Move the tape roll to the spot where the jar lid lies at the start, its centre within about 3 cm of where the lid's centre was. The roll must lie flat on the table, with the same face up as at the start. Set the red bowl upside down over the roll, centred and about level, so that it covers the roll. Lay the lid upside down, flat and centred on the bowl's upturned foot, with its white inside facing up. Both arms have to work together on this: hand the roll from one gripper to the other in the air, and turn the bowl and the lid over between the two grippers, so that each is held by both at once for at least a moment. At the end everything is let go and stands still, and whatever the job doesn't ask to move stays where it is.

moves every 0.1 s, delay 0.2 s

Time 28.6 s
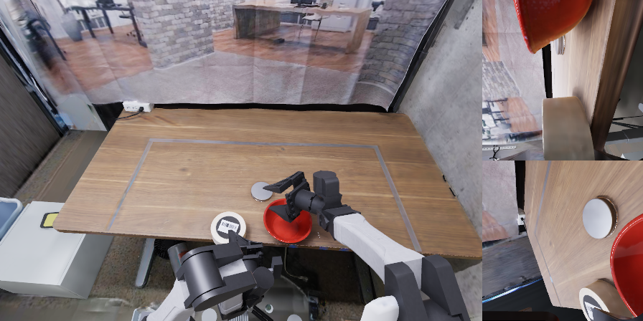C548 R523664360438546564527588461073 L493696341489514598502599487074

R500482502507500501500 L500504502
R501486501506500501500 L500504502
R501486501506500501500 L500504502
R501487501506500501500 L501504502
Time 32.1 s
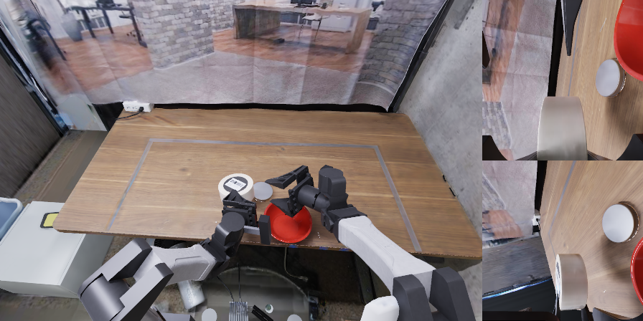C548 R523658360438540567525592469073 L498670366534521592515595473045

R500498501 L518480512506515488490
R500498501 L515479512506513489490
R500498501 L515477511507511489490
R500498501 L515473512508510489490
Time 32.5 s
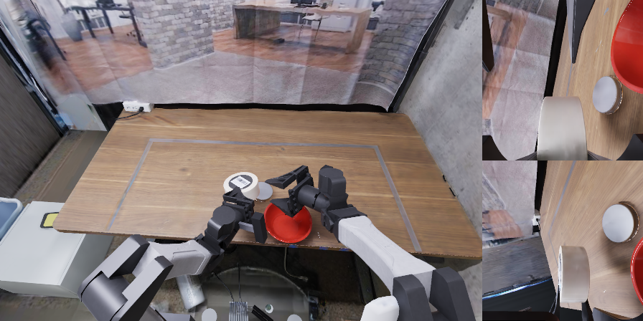C548 R523658360438540567525592469073 L500672368547521586517593467045

L515472513508510489490
L512471512508508490490
L510472510509506492490
L509473507509504493490
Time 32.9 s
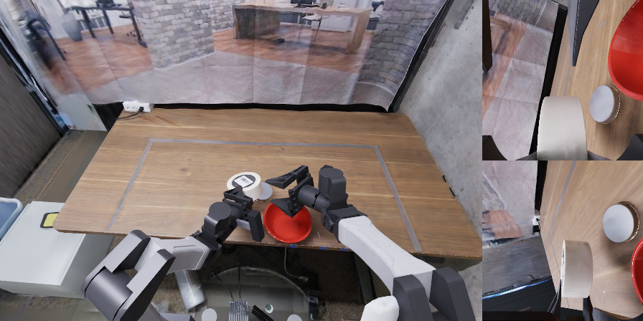C548 R523657360438540567525592469073 L502672370555520581520591464045

L508474506509502494490
L507474506509501494490
L505474506509501494490
L505474506509501494490
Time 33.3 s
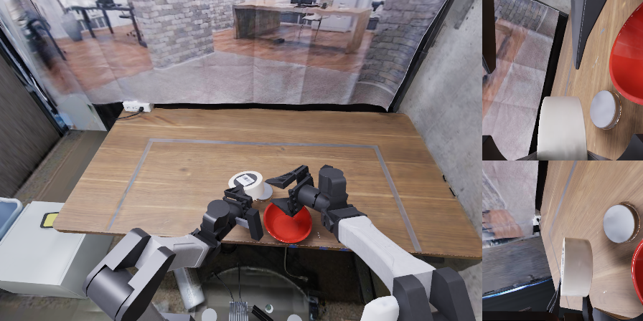C548 R523657360438540567525592469073 L503672371557519580520591464045

L505474506509500495490
L504474506508500495490
L504475506508500495490
L504475506508500495490
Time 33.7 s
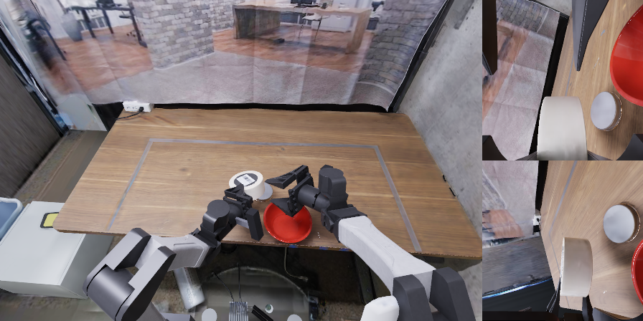C548 R523657360438540567525592470073 L504671371558518580520591464045

L504475506508500495490
L504475506508500495490
L504475506508500495490
L504476506508500495490
L503481504507500496490
L502487502505500497490
L501494500
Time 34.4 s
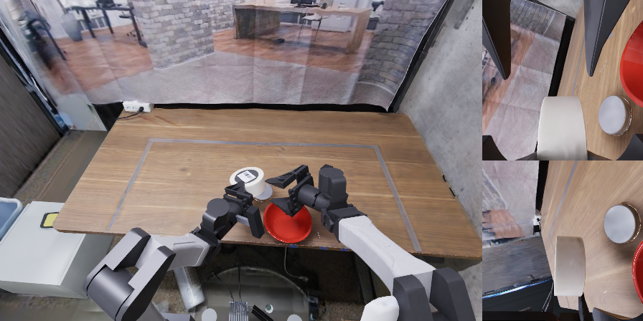C548 R523657360438540567525592470073 L505667372558512580524592469045

L500497500
hold
hold
hold
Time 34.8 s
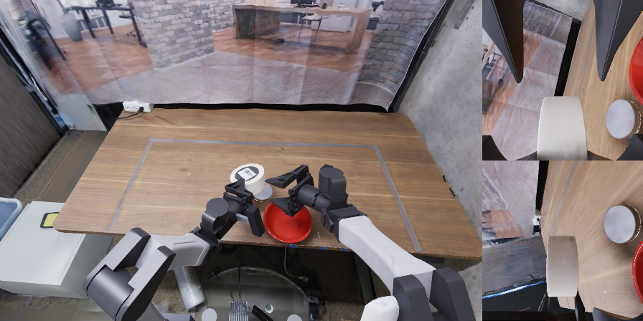C548 R523657360438540567525592470073 L505665372558510581525592470045

hold
hold
hold
L500502499
L500502499
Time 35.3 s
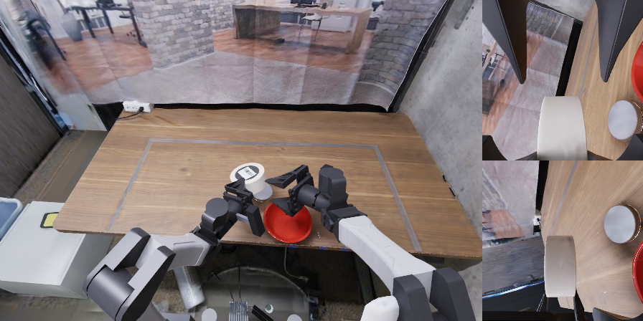C548 R523657360438540568525592470073 L505664372558509581525592471045

L500503499
R492504511 L500503499
R485508519 L500503499
R484510521 L500503499
R483518519 L500502499
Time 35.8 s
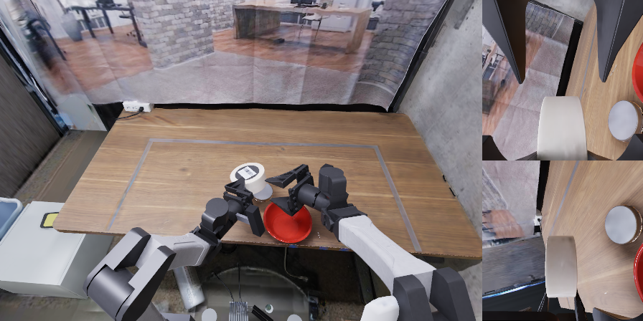C548 R523655363438538569525593472073 L505665372558509581525592471045

R484521514496500500500 L500502499
R485519514496501500500 L500502499
R489515510497501501500 L500502499
R490513508497501501500 L500502499
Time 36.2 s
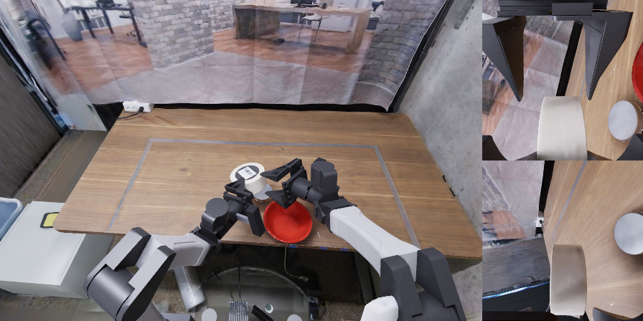C548 R519658368438538569526592472073 L505665372558509581525592471045

R490513507497501501500 L500502499
R489515508496500500500 L500502499
R489516507496500500500 L499502499
R490517507496500500500 L499502500
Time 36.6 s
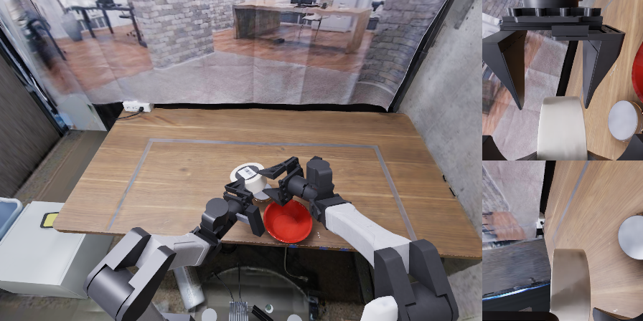C548 R517659370438537569526593474073 L505665372558509581525592471045

R490517507496501500500 L499502500
R491516505495501500500 L499502499
R492515503495500501500 L499502499
R494514502496500501500 L499502499
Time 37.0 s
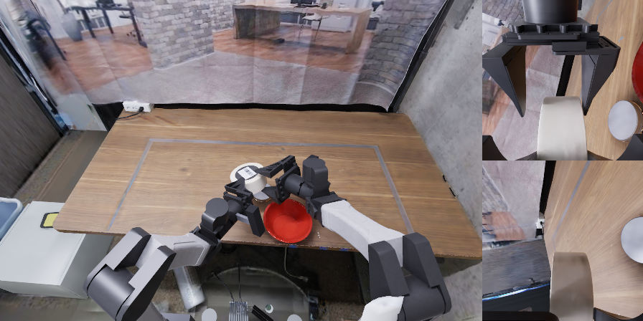C548 R515660373438537569526593473073 L505665372558509581525592471045

R495514501496500500460 L500502499
R496514500495500500460 L500502499
R496513500496500500460 L500504499
R495511499496500501460 L500508498497501502490
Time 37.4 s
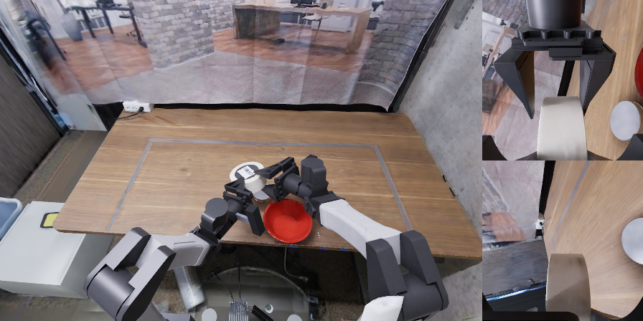C548 R515661373439538569526593472045 L504663373558507581527593473045

R495511499496500501460 L500508498497501502490
R495511500497500500460 L500508498497501502490
R495511499496499500490 L501508498497501502490
R495511499496500501490 L501508498497501502490
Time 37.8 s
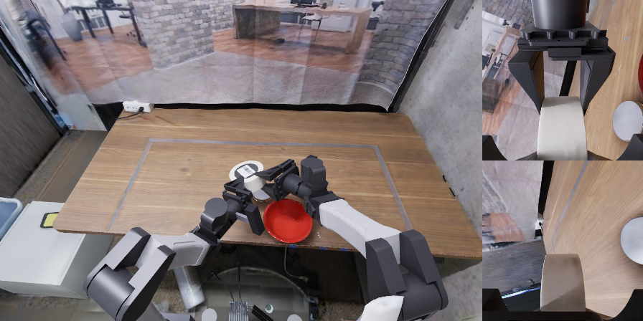C548 R515661373439538569526593472045 L504663373558507581527593473045

R495511499496500501490 L501508498497501502490
R495511499497499500490 L500508498497501502490
R495511499497499500490 L501508498497501502490
R495511499496499501490 L501508498497501502490
R495511499496500501490 L501508498497501502490
R495511499496500500490 L500508498497500502490
R496511499496500500490 L500508498497501502490
R496511500497500501490 L500507498497500502490
R495511499496500501490 L500507498497500502490
R495511499496499501490 L500508498497501502490
R496511500497500500490 L500508498497500502490
R495511499497500500490 L500507498497500502490
R495511499496500501490 L500508498497501502490
R495511499496499501490 L500507498497500502490
R496511500497500501490 L500508498497500502490
R495511499496500500490 L500508498497500502490
R495511499496499500490 L500507498497500502490
R495511499496500501490 L500507498497500502490
R495511499497500501490 L500508498497500502490
R495511500496500500490 L500507498497500502490
R496511500497500500490 L500507498497500502490
R496511500497500501490 L500507498497500502490
R495511499496499501490 L500507498497500502490
R495511499496499500490 L500507498497500502530
R495511499496500500490 L500507498497500502530
R495510500497500501490 L500507499497500502529
R495509500 L500504499498500501509
R495509500
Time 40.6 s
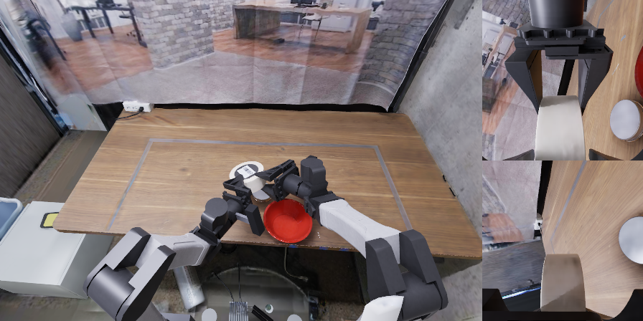C548 R515661373439539569526592471045 L504665373558509581526592471075

R495509499 L500498500
R495508499 L501497500
R495509499 L501496500
R495509499 L500496499
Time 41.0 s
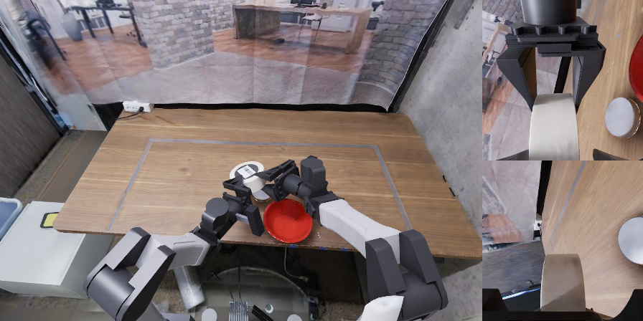C548 R515661373439539569526592471045 L504666373558511581525592470074

R495509499 L499495498
R496509500 L493494489
R496509501 L487494480
R506508511 L484495473497499497500
R516505520 L484497472493499495500
R527504525500501502490 L490499481489498494500
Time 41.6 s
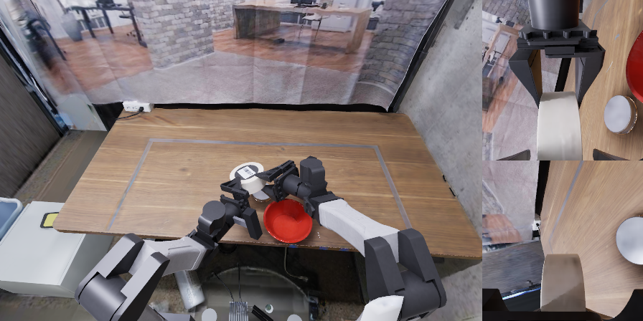C548 R515663373439540569526592470045 L501665368558511581525592470074

R536501527501503501490 L496505488485497493500
R538502523501503501490 L500512494482497493500
R535504517501502501490 L503513497481496493500
R534506514501501502490 L503507498482496492500
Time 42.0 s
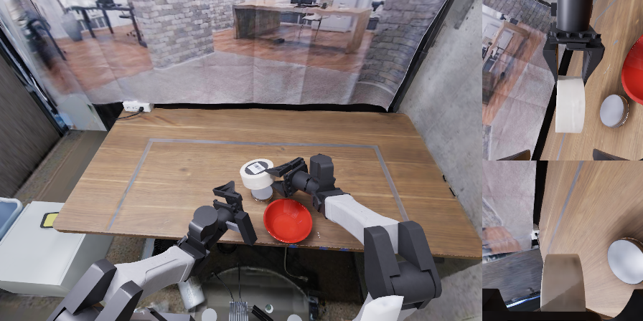C548 R525665381443540572524592468045 L499663363558514581530588463074

R535508512501502502490 L503501498483495491500
R524506509 L501499499487495492500
R525505510502501501490 L501500499487495492500
R527504511502501501490 L502502498486495492500
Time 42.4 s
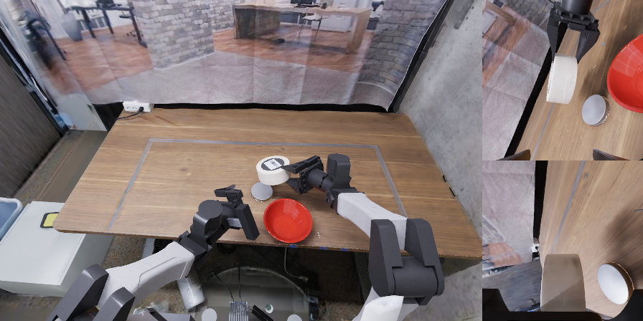C548 R540667386449541576521591465045 L500665361557526578536578448074

R529504512503501502490 L502501498486495492500
R533504514503502502490 L503498498486495492500
R538503516504504501490 L503497498485495491500
R538501517504504501490 L504498497484495491500
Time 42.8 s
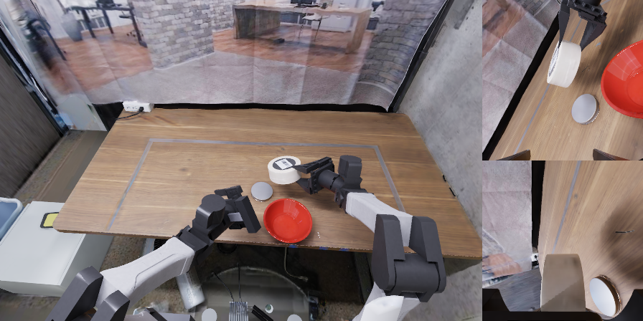C548 R549670388452541577519591464045 L500667361556533576541569441074

R525498513505501501490 L503498498488496492500
R525499513504501501490 L502500498488496492500
R528501513504501501490 L502501497487497492500
R534503515504502501490 L504500498486497492500
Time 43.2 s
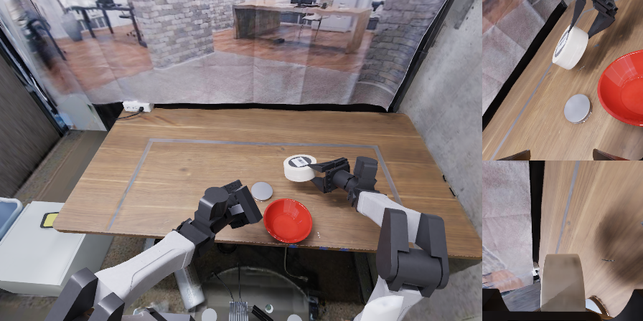C548 R562672392458541581516591463045 L501667360554539574547558434074

R525502512503501501490 L504498500489497493500
R529503513503502501490 L502500501488496493500
R530502513504502501490 L502504500485496493500
R534503516504503501490 L502506500483495492500
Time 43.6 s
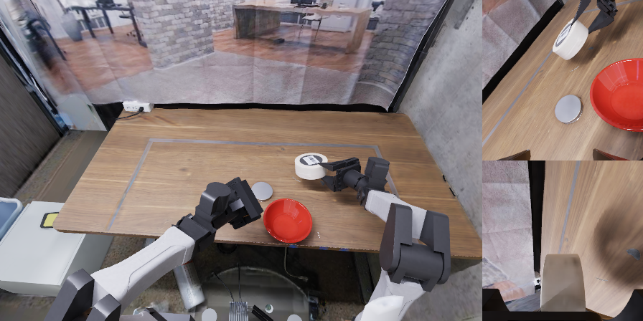C548 R575674395464540584513592462045 L503666358556544570552547429074

R524503511503501501490 L502505500486496493500
R528505512503502501490 L502506499486496493500
R530507513503502501490 L502506498484496493500
R531508514503502501490 L503505500484496492500
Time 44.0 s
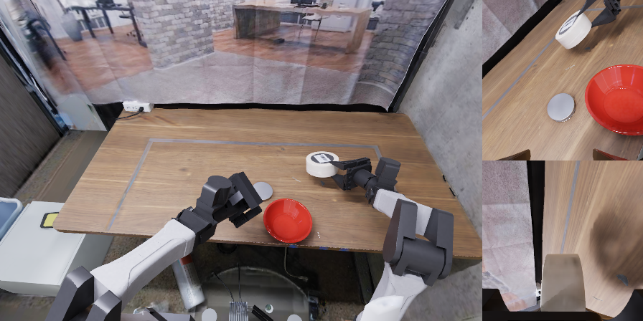C548 R585676398469539587511592462045 L503667357556550566556535425074

R525514511503501501490 L504504500482495491500
R518518507503500501490 L504505498481495490500
R508516505503499501490 L504505498483496492500
R501514504503498501490 L502505498487497493500
